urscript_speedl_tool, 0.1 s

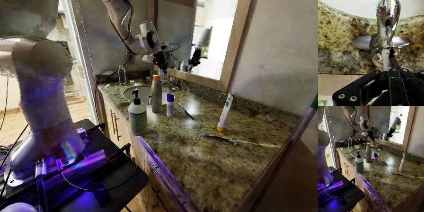R 52 192 969, 39 88 27, -57 0 82, 0. Camera 327, 1 44 90, 100 -2 0

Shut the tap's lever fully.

speedl(in_tool([0.000, -0.004, -0.001, 0.00, 0.00, 0.00]), a=5)
rq_move(254)
